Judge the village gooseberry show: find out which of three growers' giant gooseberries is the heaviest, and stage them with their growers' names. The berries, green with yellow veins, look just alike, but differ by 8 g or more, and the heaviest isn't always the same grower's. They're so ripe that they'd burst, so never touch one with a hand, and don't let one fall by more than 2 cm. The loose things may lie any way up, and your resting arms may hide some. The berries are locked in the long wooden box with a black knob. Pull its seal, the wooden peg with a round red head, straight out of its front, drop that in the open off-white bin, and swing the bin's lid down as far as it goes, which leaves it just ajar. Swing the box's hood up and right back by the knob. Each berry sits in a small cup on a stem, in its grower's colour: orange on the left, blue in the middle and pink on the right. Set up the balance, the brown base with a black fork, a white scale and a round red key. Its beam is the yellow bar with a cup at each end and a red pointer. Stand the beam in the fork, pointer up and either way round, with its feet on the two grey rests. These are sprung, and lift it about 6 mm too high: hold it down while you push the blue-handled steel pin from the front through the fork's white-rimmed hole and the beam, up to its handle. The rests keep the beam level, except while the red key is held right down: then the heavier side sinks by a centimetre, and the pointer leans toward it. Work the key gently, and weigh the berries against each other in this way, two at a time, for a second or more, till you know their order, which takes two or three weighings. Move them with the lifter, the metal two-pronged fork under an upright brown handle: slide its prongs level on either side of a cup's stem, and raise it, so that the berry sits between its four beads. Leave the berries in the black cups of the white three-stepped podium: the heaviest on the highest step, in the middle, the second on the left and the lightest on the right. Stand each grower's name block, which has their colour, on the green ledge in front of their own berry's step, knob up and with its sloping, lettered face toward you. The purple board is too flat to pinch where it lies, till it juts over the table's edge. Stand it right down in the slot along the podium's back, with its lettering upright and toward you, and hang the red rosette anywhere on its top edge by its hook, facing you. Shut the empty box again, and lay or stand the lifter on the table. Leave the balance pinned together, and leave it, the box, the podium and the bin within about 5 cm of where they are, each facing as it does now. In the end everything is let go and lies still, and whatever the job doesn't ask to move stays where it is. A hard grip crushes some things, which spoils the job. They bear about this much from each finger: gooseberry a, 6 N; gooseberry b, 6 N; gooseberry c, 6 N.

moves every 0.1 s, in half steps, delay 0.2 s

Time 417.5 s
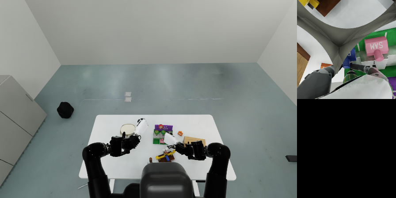C546 R535777394516587546406500534013e589686328 L479739406479576561584483551023e423675326

R500506500
R500506500499500502514
R500502500499500502512
R500500500498500499507
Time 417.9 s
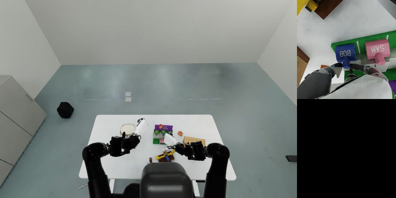C546 R535778394516587546406499534013e589687329 L479739406479576561584483551023e423675326

hold
hold
hold
hold
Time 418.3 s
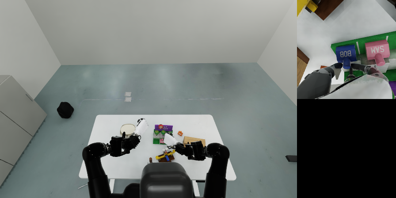C546 R535778394516588545406500534017e588687329 L479739406479576561584483551023e422675326

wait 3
L502510492492502498500e498496499
L508526475475508494500e494488494
L509524470474508493500e493486493
L503506488489504495500e496492495
hold
hold
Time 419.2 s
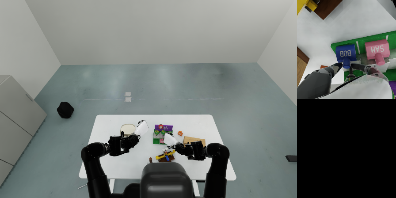C546 R535778394516588545406500534017e588687329 L480744401485585551586486549023e422674325

hold
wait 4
R499494497
R499488494
R495470485
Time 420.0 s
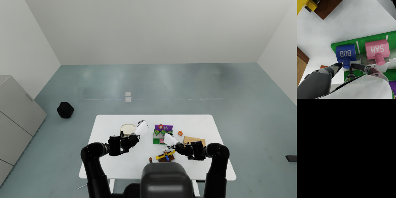C546 R536778395517588545406500534017e589686328 L480744401485585551586486549023e422673325

R495456481
R495434485502500501509
R496420488500500500509
R497406493499500502511
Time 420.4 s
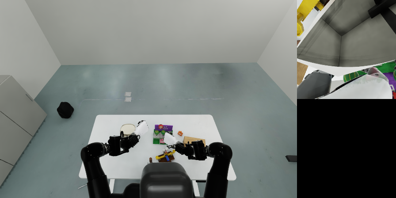C546 R535769392517588545406500535020e591680326 L480744401485585551586486549023e422673325

R498402499501500503509e527446463
R500408500502500501507e526454465
R501418498502500501505
R498442499
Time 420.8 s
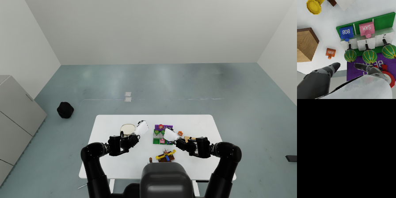C546 R534753391517588545406500535028e594671321 L480744401485585551586486549023e422673325

R498462499
R500484496
R500496496
R499502494
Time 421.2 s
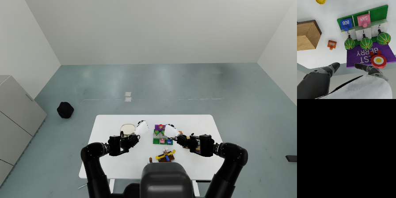C546 R534742392516587546406499535030e596665317 L480744401485585551586486549023e422673325

R499502494
R499502494
R499502494
hold
hold
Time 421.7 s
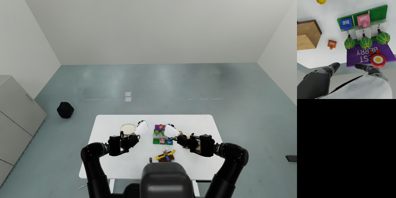C546 R534742391516588545406499535030e596665316 L480744401485585551586486549023e422673325

hold
R501500506e499502502
R506500520499500497500e500508504
R514498542499500494500e500518512
R524498557496502491500e498526515
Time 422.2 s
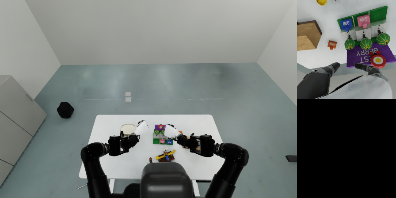C546 R535742392517588545406500534030e597666317 L480744401485585551586486549023e422673325

R537500565495506490500e497532520
R551504566492510490500e497536520
R564510560486514492500e497538520
R570514550484516495500e497540517
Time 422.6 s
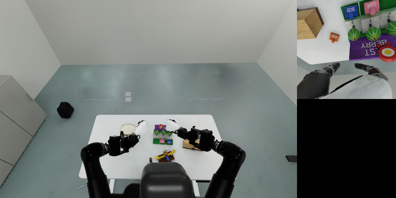C546 R542742404524588541407509536030e596671320 L480744401485585551586486549024e422673325

R572516539484518495500e498538515
R568520527483518497500e497534512
R552518515487514499500e498526508
R534514507491508499500e500516504
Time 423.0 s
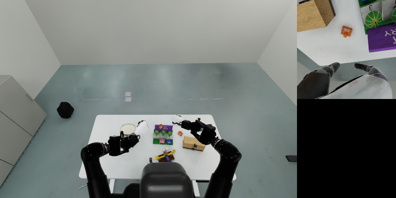C546 R556745412532591526413517545030e596678323 L480744401485585551586486549024e422673325

R514506504e499506502
R503502502
hold
hold
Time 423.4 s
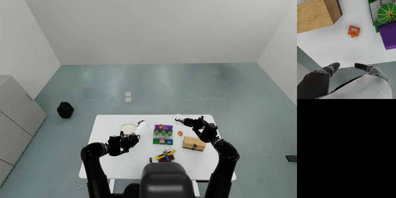C546 R561746413533592522414519548030e596681323 L480744401485585551586486549024e422673325

hold
R499516502
R499532502
R503556499
R504570500
R503566499e487518511
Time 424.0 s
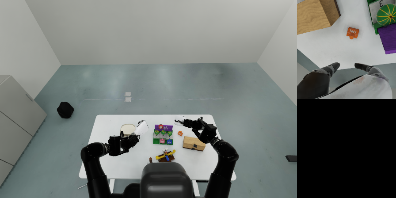C546 R560752413532592522414519548030e595683324 L480744401485585551586486549024e422673325

R501558498e485512509
R503546502
R502542501
R502536501
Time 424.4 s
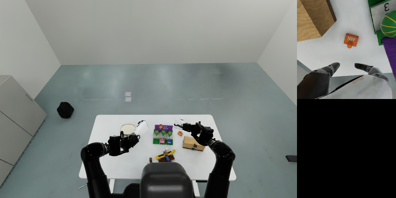C546 R560764413533592522414519548030e594687326 L480744401485585551586486549024e422673325

R502528501
R502520501
R502516501
R502516501
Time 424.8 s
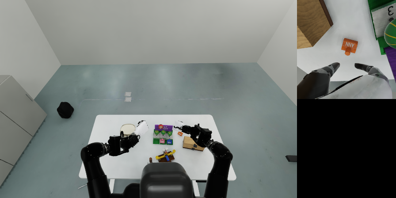C546 R560770413533592522414519548030e593690327 L480744401485585551586486549024e422673325

R502516501
R502516501e491500504
R503516502e491498504
R503508502
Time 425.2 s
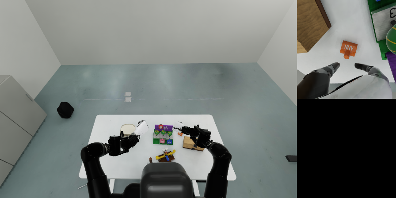C546 R560773413532592521414519548030e592692327 L480744401485585551586486549024e422673325

hold
hold
hold
hold
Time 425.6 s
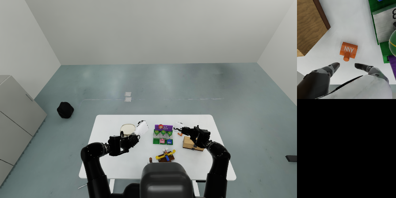C546 R560774413533592522414519548030e591692328 L480744401485585551586486549024e422673325

R503508502
R506518506
R512528507
R513534506
R511528505
R507518504
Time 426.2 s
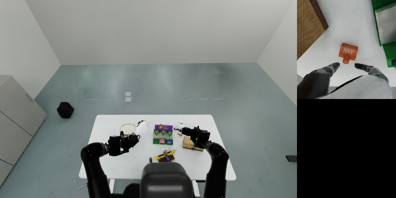C546 R562779414532592522414519548030e590695328 L480744401485585551586486549024e422673325

R503506502500500500468
R503502499500500500468
R500500500500500500490
R500500500500500500490
